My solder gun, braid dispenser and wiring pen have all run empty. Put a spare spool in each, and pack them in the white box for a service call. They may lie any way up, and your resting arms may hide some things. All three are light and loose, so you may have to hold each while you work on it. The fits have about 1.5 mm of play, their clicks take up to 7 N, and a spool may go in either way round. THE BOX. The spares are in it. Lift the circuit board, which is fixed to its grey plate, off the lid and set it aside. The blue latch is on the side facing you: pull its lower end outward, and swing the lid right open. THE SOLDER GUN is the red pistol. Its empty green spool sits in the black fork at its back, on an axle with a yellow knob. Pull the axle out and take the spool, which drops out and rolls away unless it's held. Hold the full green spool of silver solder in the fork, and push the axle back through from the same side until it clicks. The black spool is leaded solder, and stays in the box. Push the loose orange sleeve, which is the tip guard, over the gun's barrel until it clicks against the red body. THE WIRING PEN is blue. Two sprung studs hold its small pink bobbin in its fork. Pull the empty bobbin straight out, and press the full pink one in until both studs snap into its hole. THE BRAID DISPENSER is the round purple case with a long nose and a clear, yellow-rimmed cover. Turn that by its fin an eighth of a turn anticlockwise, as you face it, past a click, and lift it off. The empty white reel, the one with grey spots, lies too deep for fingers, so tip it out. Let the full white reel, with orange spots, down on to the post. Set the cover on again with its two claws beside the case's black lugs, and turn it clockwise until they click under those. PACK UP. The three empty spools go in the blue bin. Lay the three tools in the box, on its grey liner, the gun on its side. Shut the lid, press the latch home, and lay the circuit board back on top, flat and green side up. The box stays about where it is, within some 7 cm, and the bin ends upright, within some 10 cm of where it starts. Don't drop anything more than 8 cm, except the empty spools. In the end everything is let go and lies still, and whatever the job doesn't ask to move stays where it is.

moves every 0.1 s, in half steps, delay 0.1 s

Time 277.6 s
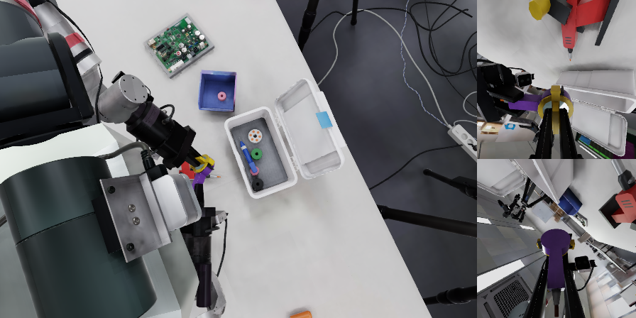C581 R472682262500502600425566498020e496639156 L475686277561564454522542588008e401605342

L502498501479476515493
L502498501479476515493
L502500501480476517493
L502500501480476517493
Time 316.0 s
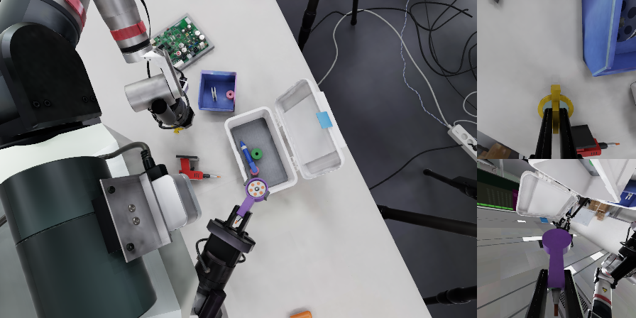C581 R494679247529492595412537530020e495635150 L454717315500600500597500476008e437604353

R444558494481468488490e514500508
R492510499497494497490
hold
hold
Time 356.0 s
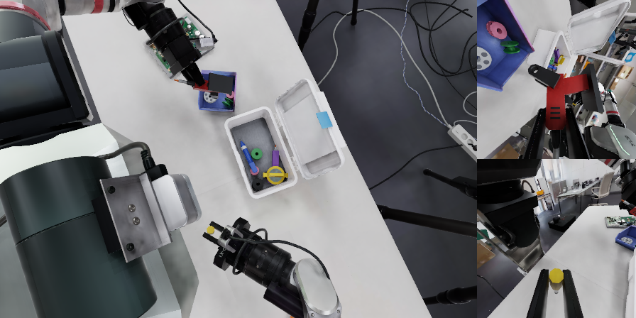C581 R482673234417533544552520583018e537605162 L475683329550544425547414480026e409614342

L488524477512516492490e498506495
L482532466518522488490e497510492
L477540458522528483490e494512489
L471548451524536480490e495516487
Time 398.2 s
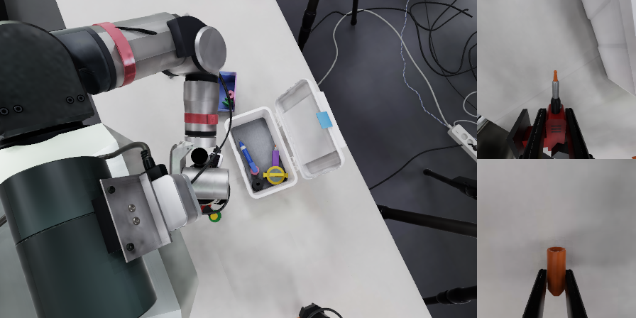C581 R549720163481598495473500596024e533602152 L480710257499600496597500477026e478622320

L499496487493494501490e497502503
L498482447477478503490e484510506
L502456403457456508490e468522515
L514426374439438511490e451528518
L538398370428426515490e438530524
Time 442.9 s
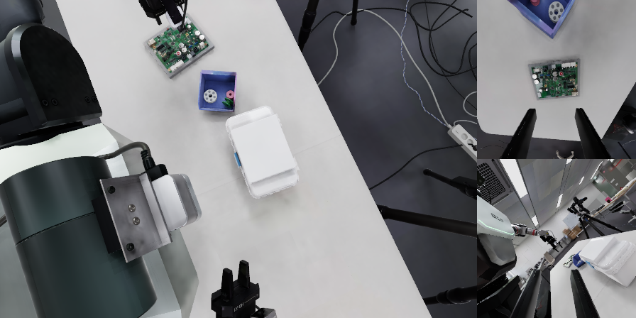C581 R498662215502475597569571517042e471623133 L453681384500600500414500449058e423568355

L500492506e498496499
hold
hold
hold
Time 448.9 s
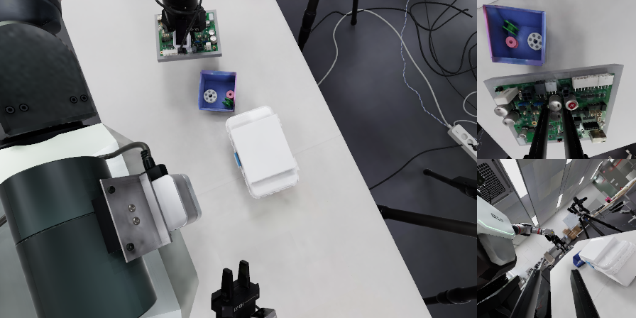C581 R498662215502475597569571517042e471623133 L465692373497599489400497500018e435577357

L508496486497506501490e502500501
L526490448491522501490e504496500
L551476404486542498490e511492500
L566460380486558498490e513488499
L569448379491568496490e515486500
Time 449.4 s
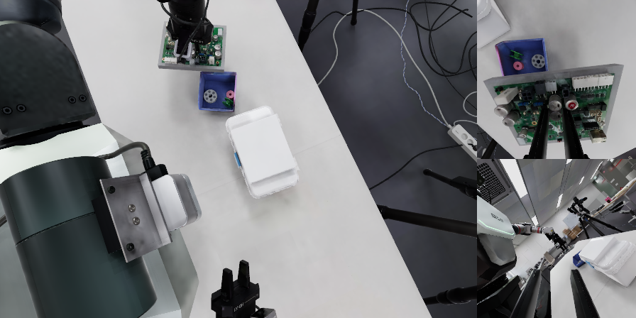C581 R498662215502475597569571517042e471623133 L471689360493598484403497522018e436576357

L564440390499570491490e513486499
L555440410507566490490e512486498
L544448438509552489490e510488498
L530466465506532492490e507492499
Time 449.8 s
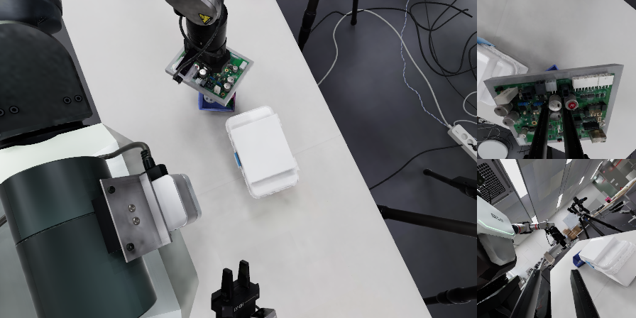C581 R498662215502475597569571517042e471623133 L483676338492599490427501568018e439573357

L513486486502512496490e503498499
L503498497
hold
hold
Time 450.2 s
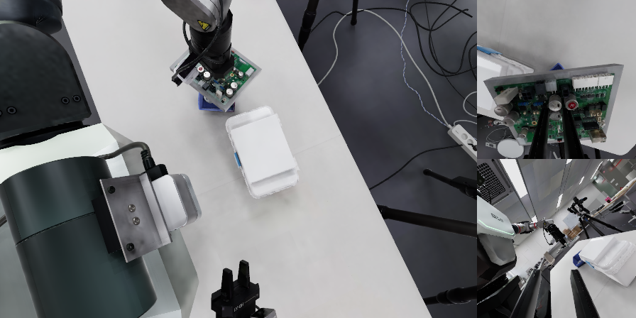C581 R498662215502475597569571517042e471623133 L485674337493599492430501572018e440573357

hold
L506502492500504500490e509506499
L522510473500510500490e527516498
L546516448498518499490e554532495
L564522425499526497490e576542489
L573524405500532496490e594548479
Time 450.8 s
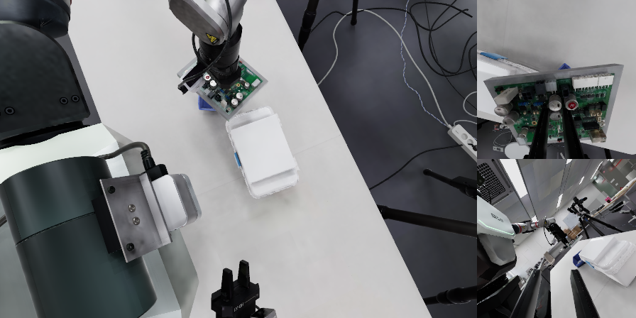C581 R498662215502475597569571517042e471623133 L493678327492599492439502579018e450578355

L578520388502536496490e604548466
L577514380503536493490e607544452
L571510378504536491490e603536442
L560506384506534492490e595530436
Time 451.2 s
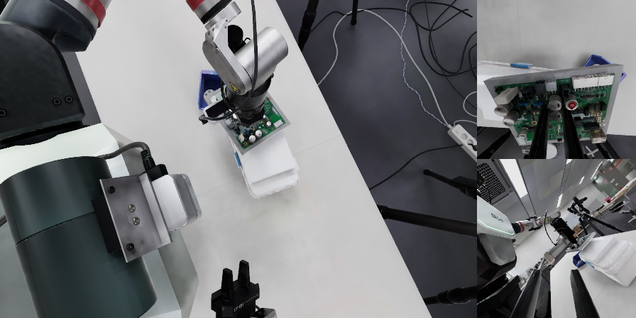C581 R498662215502475597569571517042e471623133 L508681303495600496461502592018e470587347

L547500398506530492490e579522438
L534498421506524492490e556514450
L518498451502514494490e533508468
L508500482e513502486
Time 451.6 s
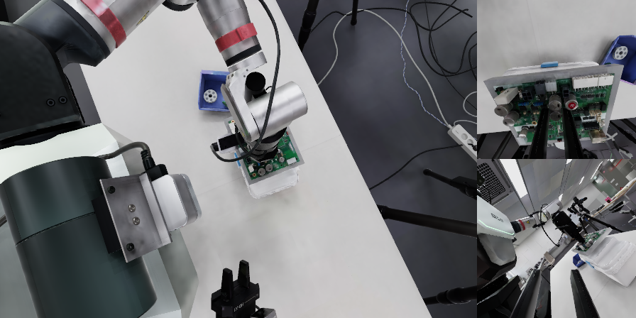C581 R498662215502475597569571517042e471623133 L515681286500600499478501597018e482591337

hold
hold
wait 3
L500508500
L500518500
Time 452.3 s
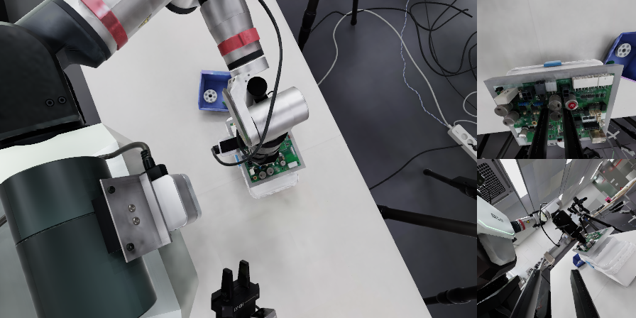C581 R498662215502475597569571517042e471623133 L516682286501600499478501597018e483592336

L498524499
L496526500
L496516498
L497508501
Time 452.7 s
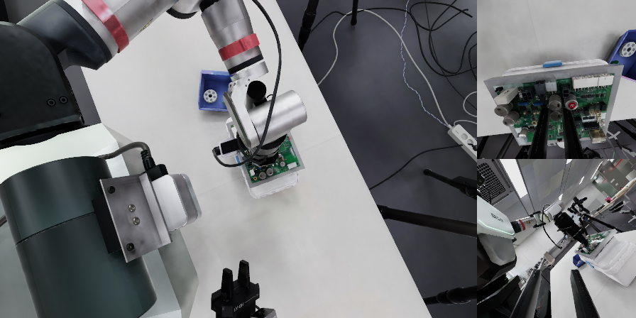C581 R498662215502475597569571517042e471623133 L516686286500600499478501597018e484594335

L498508499
L498510499
L498510499
L497506501500500500514
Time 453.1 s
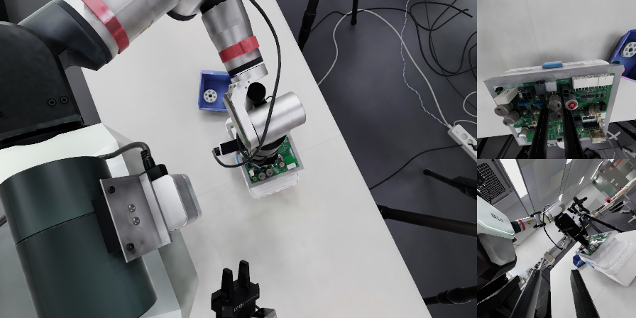C581 R498662215502475597569571517042e471623133 L516687286501600499478501597018e484594335

L497502501500500500513
L496502498500500500511
hold
hold
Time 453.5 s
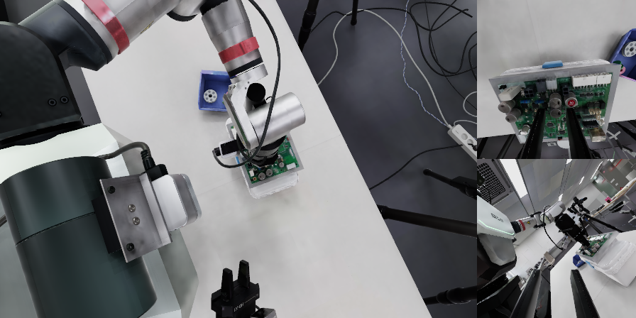C581 R498662215502475597569571517042e471623133 L516687286501600499478501598030e484594335

hold
L497492501
L499480502
L502472501
L503472499
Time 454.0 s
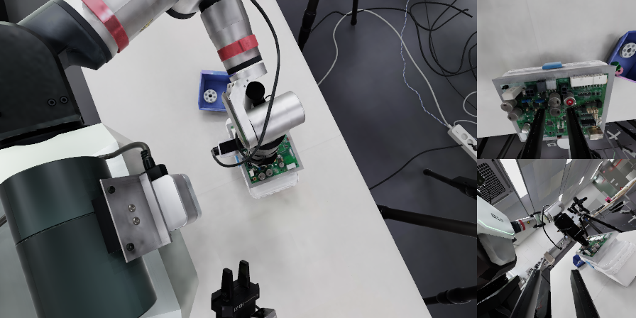C581 R498662215502475597569571517042e471623133 L515685286501600499478501598030e483593336

L502476501500500500519
L502480501500500500519
L502480501501500498510
L502480501
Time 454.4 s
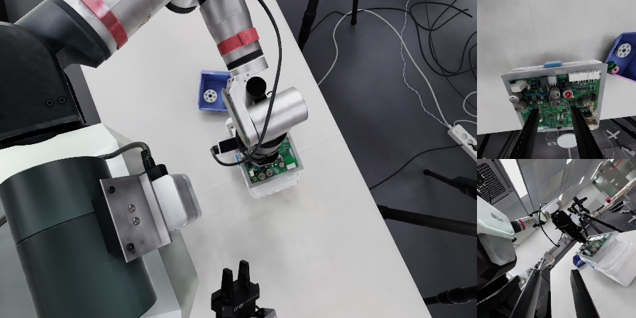C581 R498662215502475597569571517042e471623133 L515681286501600499478501598048e483591336

L502488501
L503496499
hold
hold
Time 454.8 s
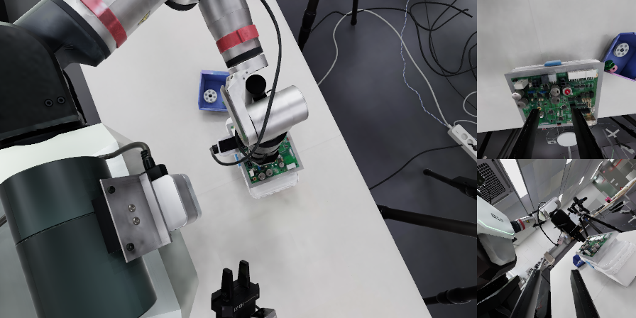C581 R498662215502475597569571517042e471623133 L515679286501600499478501598048e483587337

L504462502e500478504
L504394500e495438513
L504378500e492430514
L504434500e495462507
L501486503
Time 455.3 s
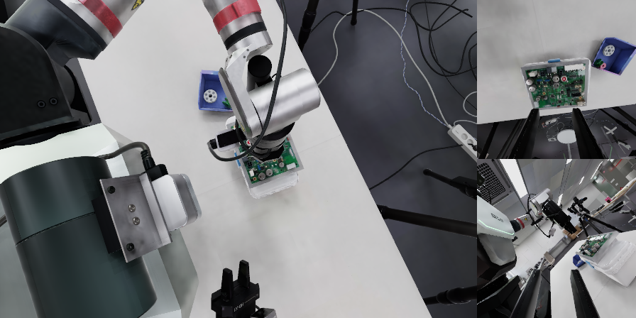C581 R498662215502475597569571517042e471623133 L516661286502600499478501598048e482580339

L500500500
hold
hold
hold
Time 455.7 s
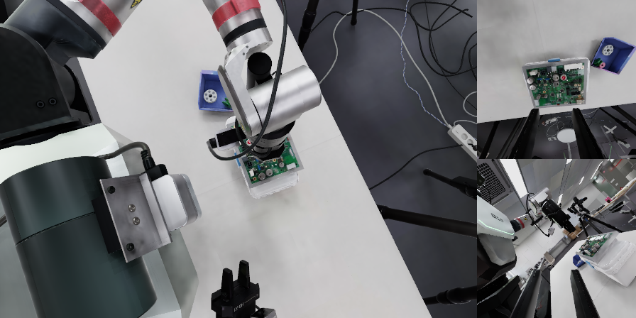C581 R498662215502475597569571517042e471623133 L516661286502600499478501598048e482579339

hold
hold
hold
hold
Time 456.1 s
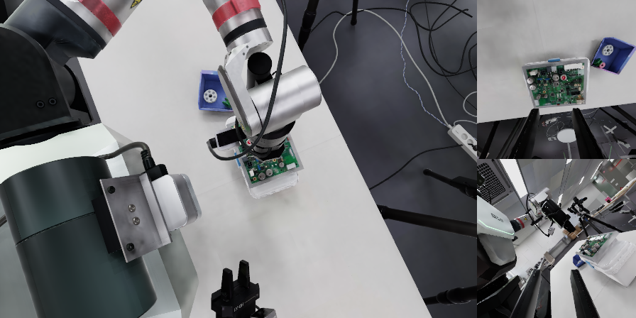C581 R498662215502475597569571517042e471623133 L516661286501600499478501598048e482579339

hold
hold
hold
hold
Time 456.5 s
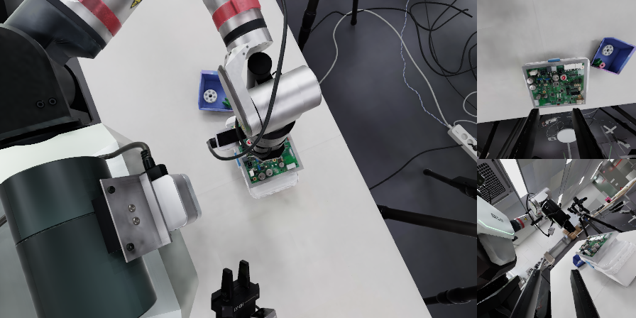C581 R498662215502475597569571517042e471623133 L516661286501600499478501598048e482579339

done
